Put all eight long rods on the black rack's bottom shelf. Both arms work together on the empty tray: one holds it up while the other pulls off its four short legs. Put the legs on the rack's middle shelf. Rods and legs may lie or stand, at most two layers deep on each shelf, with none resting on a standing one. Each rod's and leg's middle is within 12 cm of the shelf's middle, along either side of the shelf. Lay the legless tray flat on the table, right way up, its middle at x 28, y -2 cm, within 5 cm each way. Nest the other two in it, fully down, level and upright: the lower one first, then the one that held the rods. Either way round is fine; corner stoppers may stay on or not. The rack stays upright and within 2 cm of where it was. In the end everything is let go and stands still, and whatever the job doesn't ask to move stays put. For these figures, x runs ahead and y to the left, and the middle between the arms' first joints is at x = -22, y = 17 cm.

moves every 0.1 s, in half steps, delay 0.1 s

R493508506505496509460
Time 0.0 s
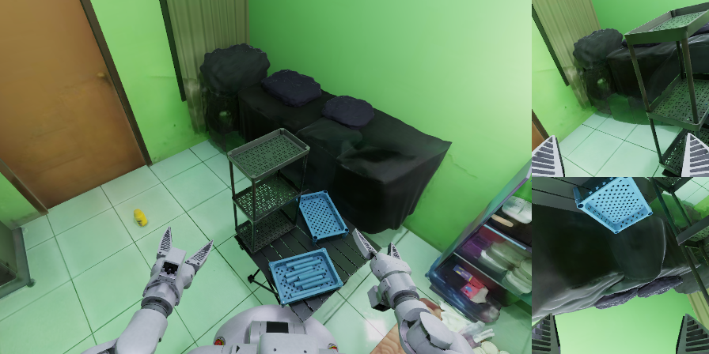C546 R591689371504536593406468516119e645706253 L448676359504533594595528487119e411689224

R488516515510492517460
R492514514513492520460e474556434
R492512514513494520460e471558441
R494518515511494521463
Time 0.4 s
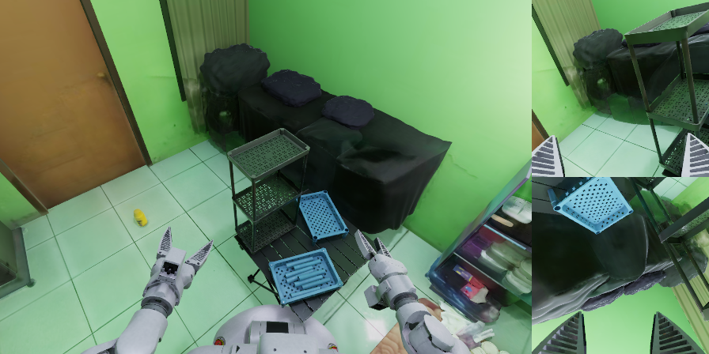C546 R587693373494531595410457508055e642715246 L448676359504533594595528487119e411689224

R490512513512494520487
R492510514513494520500
R490512515513492522500
R492512514513492522500
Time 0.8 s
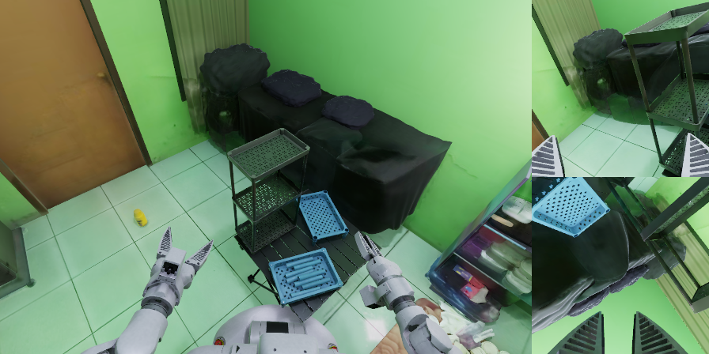C546 R584697377483521596418442498029e635729238 L448676359504533594595528487119e411689224

R490512513513492520500
R488514515513492520500e454576491
R488514515513492520500e452574496
R486512514512492520500
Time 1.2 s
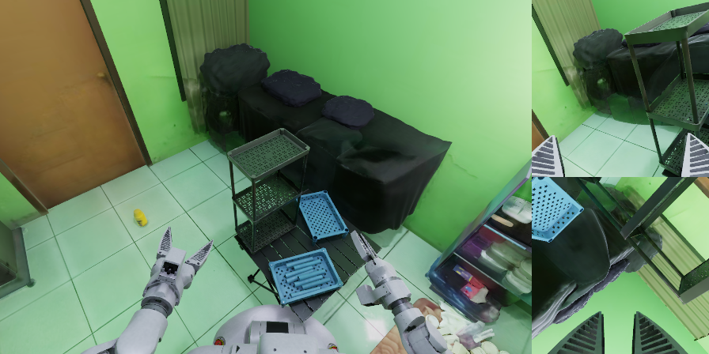C546 R582701380476511596427433489029e627741235 L448676359504533594595528487119e411689224

R487514512509494521500
R486514514509494521500
R490512515509494521500
R492512516505496519500
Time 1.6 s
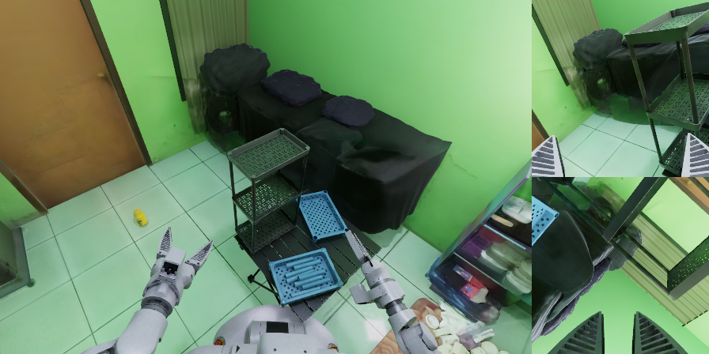C546 R578705383469500595440423480029e618752234 L448676359504533594595528487119e411689224

R494512515503498520500
R492512516500500522500e473532509
R493514517496500520500e478528513
R492514516496502520500
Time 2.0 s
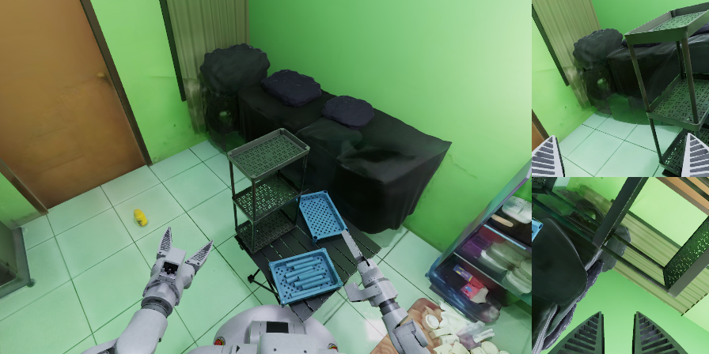C546 R575709387468496595452415480029e613757235 L448676359504533594595528487119e411689224

R492516516495502519500
R490514515491502518500
R488516515488502519500
R483514515486502518500
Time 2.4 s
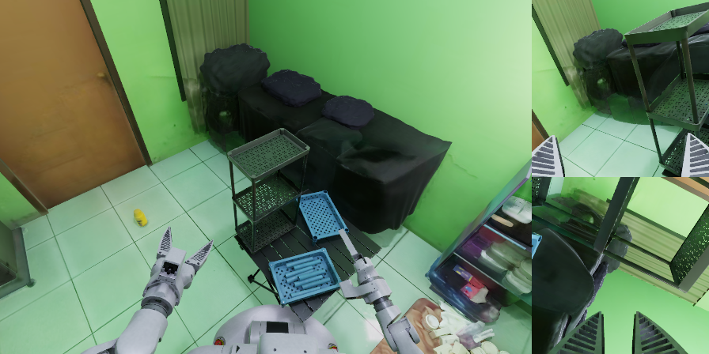C546 R574713390470498595463408487029e613760238 L448676359504533594595528487119e411689224

R484516513482504519500
R482514514482504519500
R482514514478504517500
R482514512476506516500
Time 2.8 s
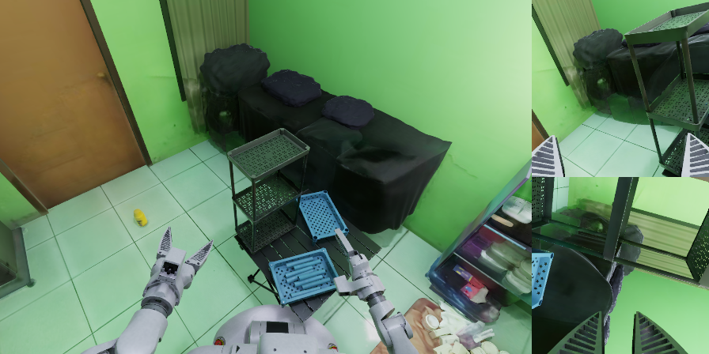C546 R571718393473509596476403502029e618760246 L448676359504533594595528487119e411689224

R480512513474506516500
R480512513474506518500
R482510514474506518500
R482510514473506515500
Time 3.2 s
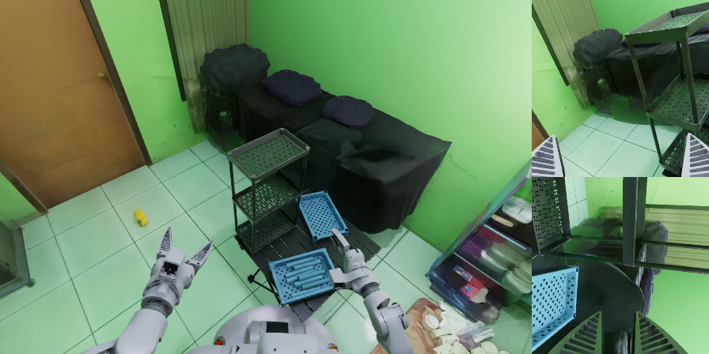C546 R568723395475526593489403524029e629756266 L448676359504533594595528487119e411689224

R482508512471506512500
R486506514472506511500
R492504516475506509500e548388603
R494504515476506508500e536386583
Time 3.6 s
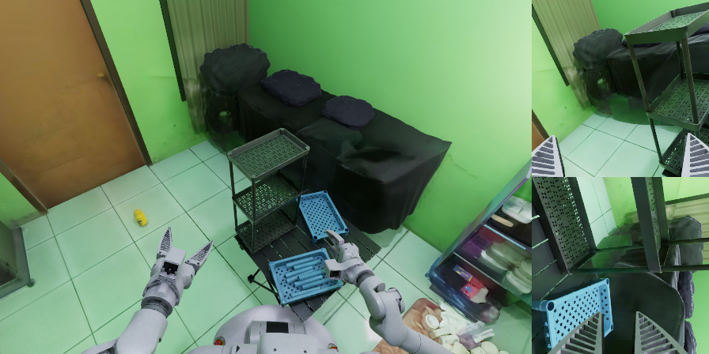C546 R563729396474544586499411546029e640741290 L448676359504533594595528487119e411689224

R497508514473504504500
R497504514473504502500
R499496514477502499500
R503490514480502496500
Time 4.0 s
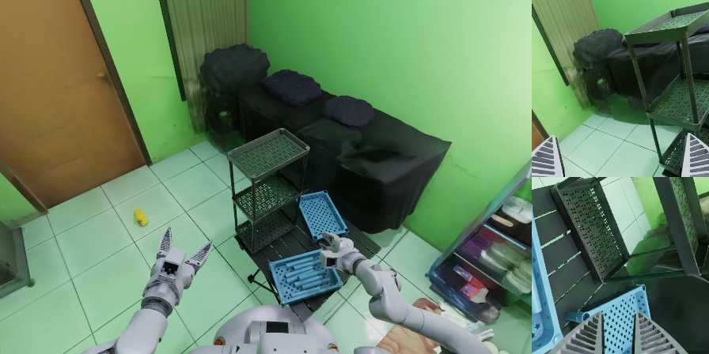C546 R560737396473563573502425566029e644722303 L448676359504533594595528487119e411689224

R501492513481498495500
R501486513480496492500
R494486509478492491500e479480586
R487488506476490490500e474478589
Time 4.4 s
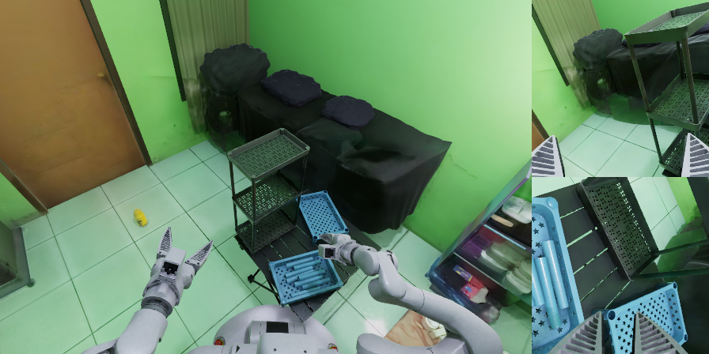C546 R561743396474577559498439579029e644711312 L448676359504533594595528487119e411689224

R488490504477486487500e476462572
R486488503480484486500
R490488505484484485500
R493484506489484485500
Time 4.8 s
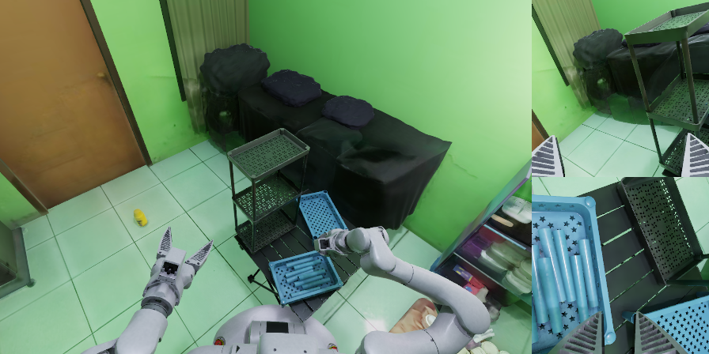C546 R559748394478589539485457589029e640704322 L448676359504533594595528487119e411689224

R495478507495488490500
R493480506495490491500
R493504495487488489500
R494498500489488489500
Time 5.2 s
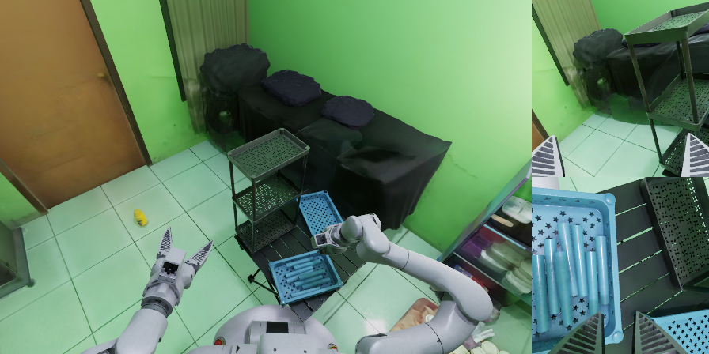C546 R559749393482593530476466591029e638695325 L448676359504533594595528487119e411689224

R494496500491488490500
R494502498491490490500
R494502498490490492500
R495502496490490492500
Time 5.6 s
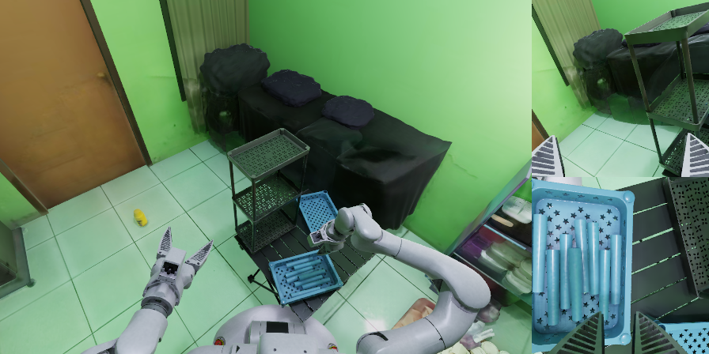C546 R558751393486597521468475591029e634686329 L448676359504533594595528487119e411689224

R496502499492492493500e481458510
R496502499492492493500
R496500500494492493500
R498506495494494493500
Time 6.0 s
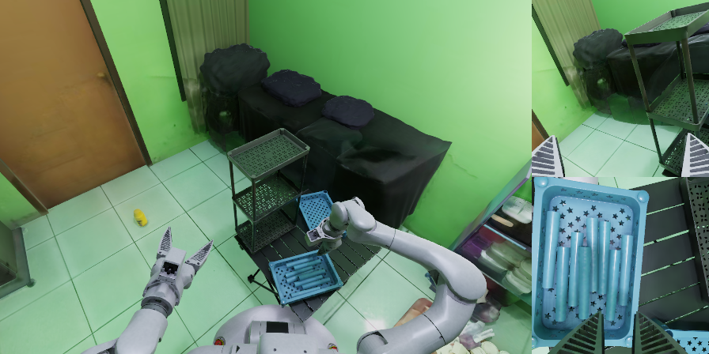C546 R558753392491599514461484591029e631679331 L448676359504533594595528487119e411689224

R498506495493494495500
R498506495493494495500e483466504
R499502497495496496500e485466500
R497496503497496497500
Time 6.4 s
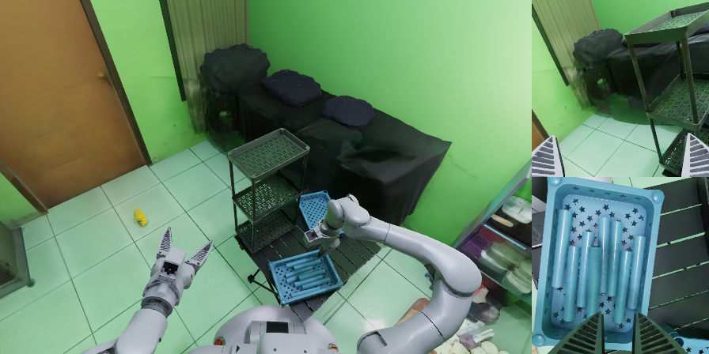C546 R558754391494599509458489590029e628675333 L448676359504533594595528487119e411689224

R497500501495496496500
R500506496493494495500e481470503
R498512493493494495500e480466503
R495498502498494495500
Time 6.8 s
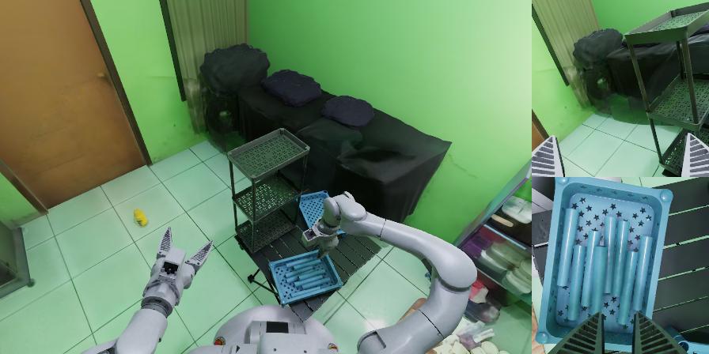C546 R557756390496600505455494589029e625671334 L448676359504533594595528487119e411689224

R496502500495496496500
R500506496493496495500
R500510494493494495500e476468501
R500508494494496498500e478460496
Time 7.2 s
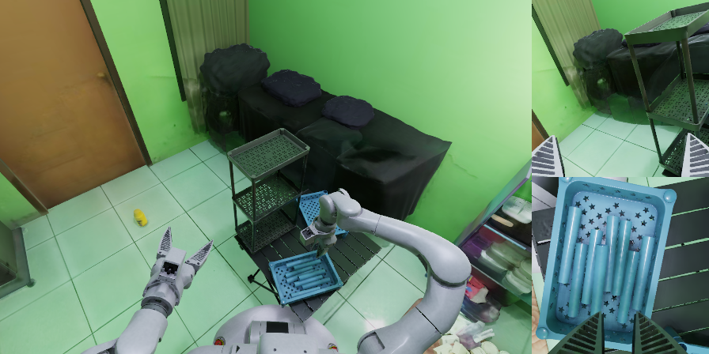C546 R557757389499600500453500588029e621667335 L448676359504533594595528487119e411689224

R496492505
R496494505
hold
hold
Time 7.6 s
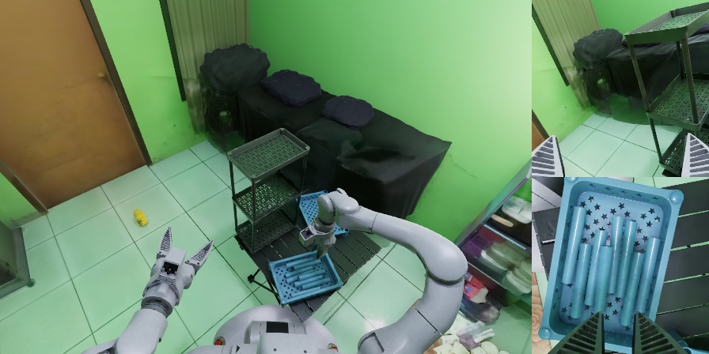C546 R557756390500600500452500588029e620664334 L448676359504533594595528487119e411689224

hold
R507510498
R514518497500502500500
R517522496500504500500e503486488
R518524498501506498500e499480487
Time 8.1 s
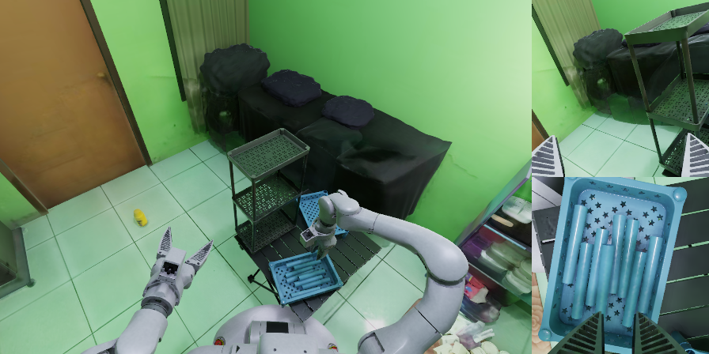C546 R559760389499600500454500589029e620664334 L448676359504533594595528487119e411689224

R513518499
R515522495500502500500
R519524497500504500500
R520524497e503490488
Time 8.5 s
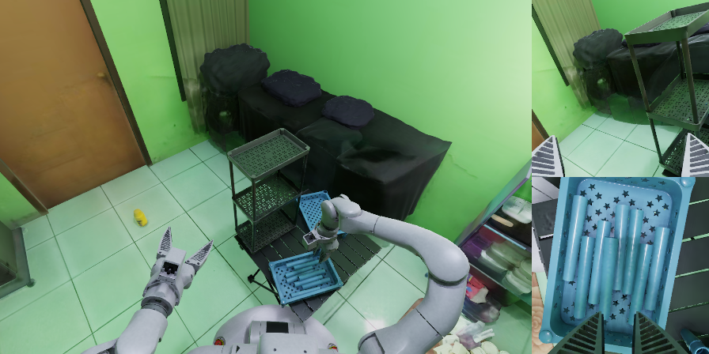C546 R562764389500600500455500589029e621662332 L448676359504533594595528487119e411689224

R519526497500506500500e500486489
R510514497
R510514497
R512516496500502500500
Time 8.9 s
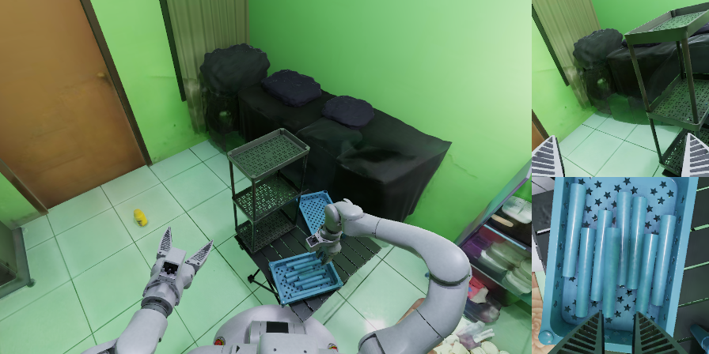C546 R565768388500600500458500591029e622661330 L448676359504533594595528487119e411689224

R512518498
R512516498501502498500e498490495
R512516498e496488494
R507510498500502500500
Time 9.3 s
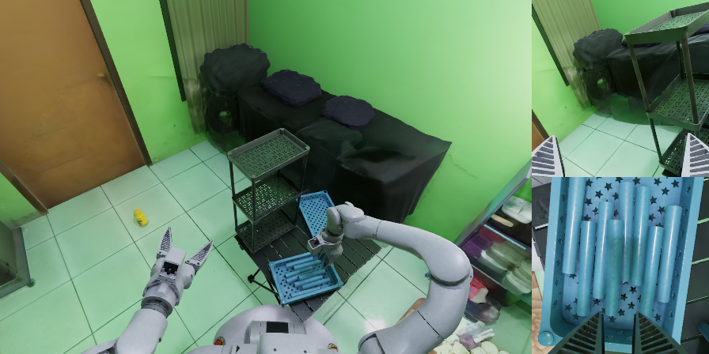C546 R567771388500600500460500591029e622662330 L448676359504533594595528487119e411689224

R506510496
R506510496
R506510496
R507510498500502500500e497492497
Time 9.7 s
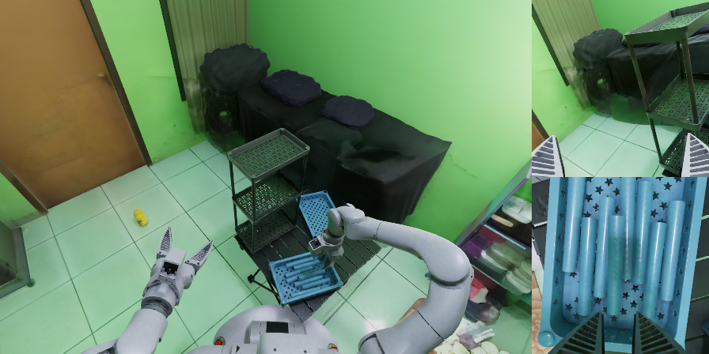C546 R568773388500600500461500592029e622661329 L448676359504533594595528487119e411689224

R507510498e495490496
R503504499
R503504499
R503506497
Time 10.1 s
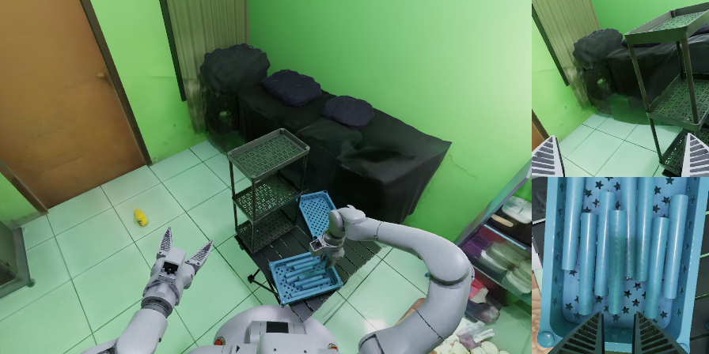C546 R569775388500600500461500592029e622660329 L448676359504533594595528487119e411689224

R505506498
R505506498500502500500
R504508500
R507508498
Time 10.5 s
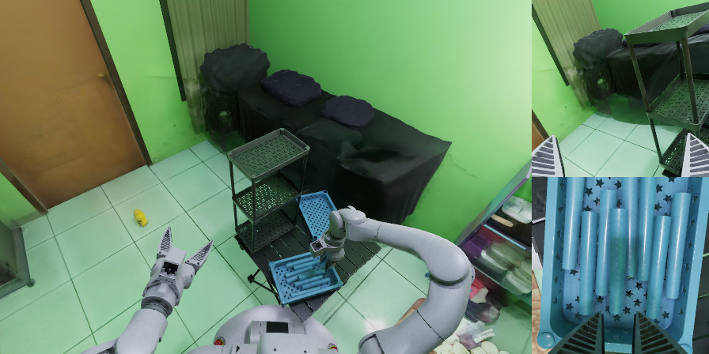C546 R570776388500600500462500592029e622661329 L448676359504533594595528487119e411689224

R507508498
R507510498
R507510498
R506508496e496494499
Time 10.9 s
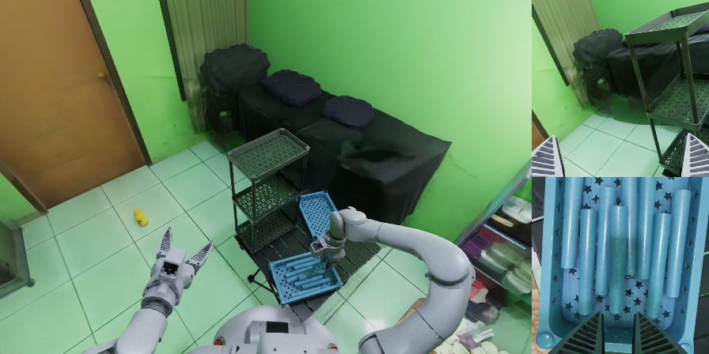C546 R570777388499600500462499592029e623661329 L448676359504533594595528487119e411689224

R505506498e496494499
hold
hold
hold
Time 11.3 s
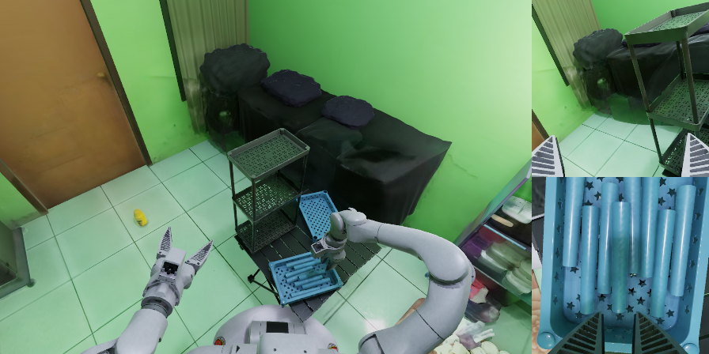C546 R571778387500600500462500593029e622660329 L448676359504533594595528487119e411689224

R500510500
R500522500500502500500
R501534496
R503538493
R505536493
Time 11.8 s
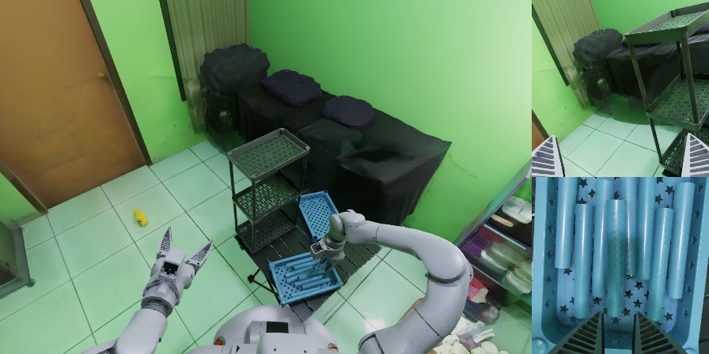C546 R570781388499600501463499593029e622661330 L448676359504533594595528487119e411689224

R505536493
R506536496499502497500
R506532496e506524511
R504528495e507524509
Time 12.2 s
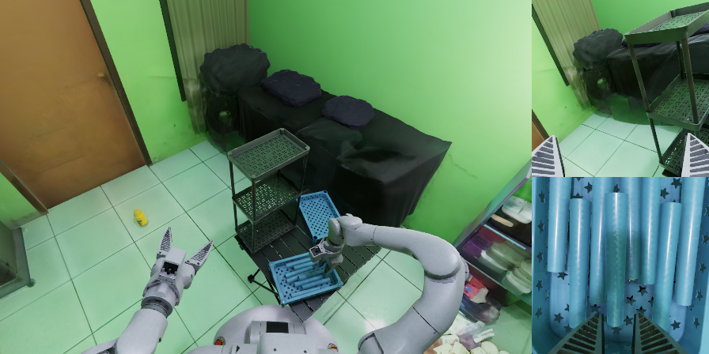C546 R570787388500600501463499593029e622664332 L448676359504533594595528487119e411689224

R500524494
R501514496
R503506499
R502502501500500500480
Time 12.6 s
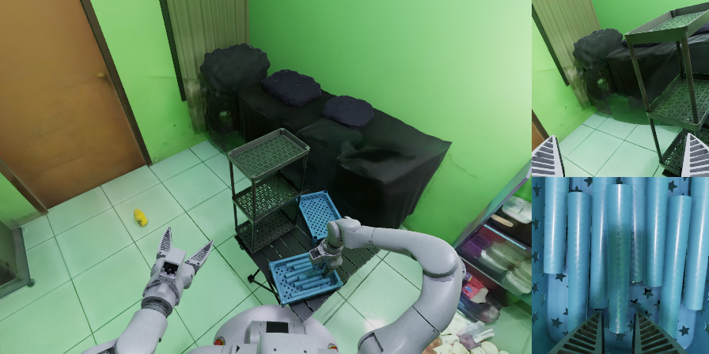C546 R571790387500600500464500593029e623666333 L448676359504533594595528487119e411689224

R502502501500500500480
R501504498500500500492
R501504498500500500494
R501492498500500500494
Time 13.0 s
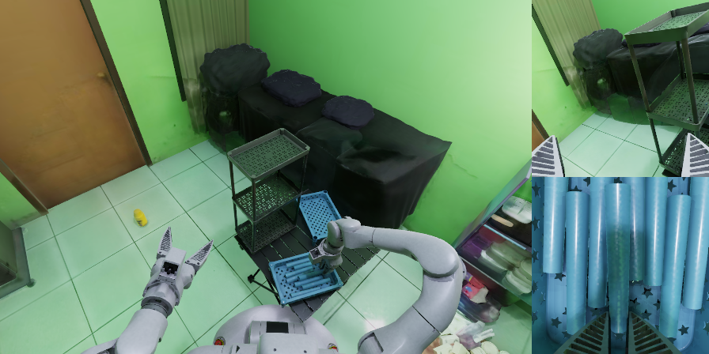C546 R571790387500600500464500593016e623666333 L448676359504533594595528487119e411689224

R503480499500500500494
R502470501
R500468500
R497466501
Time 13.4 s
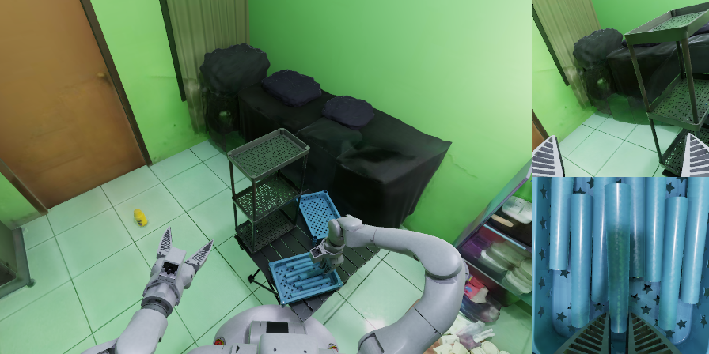C546 R572786387500600500464500593016e623665331 L448676359504533594595528487119e411689224

R496466500
R495466502
R497466503
R497466503
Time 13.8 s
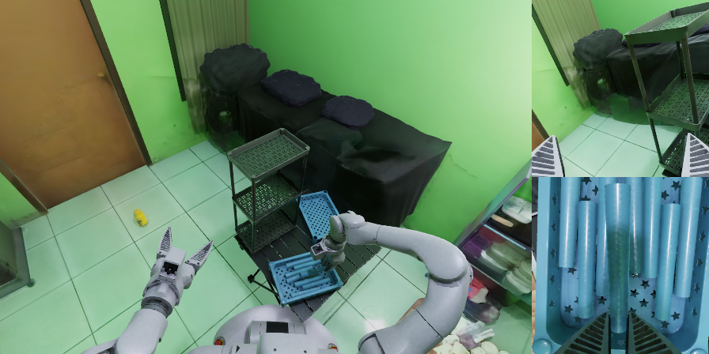C546 R572780387500600500464500593016e623663329 L448676359504533594595528487119e411689224

R496468500
R496480500
R497490501
R497496501
